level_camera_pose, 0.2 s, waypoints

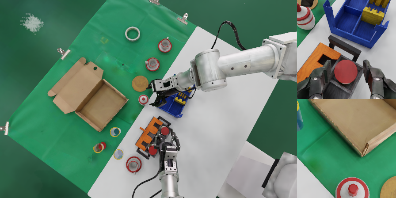R 11 777 133, -49 86 -9, -19 0 98, 79. L 91 779 -47, 5 76 65, 100 -1 -7, 53. Camera 886, 0 99 15, 100 0 0
R503694283451586491481500598079 L523695238505576565600499493053

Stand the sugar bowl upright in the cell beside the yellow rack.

R497706282451587491482500598079 L523682235505576565600500492055
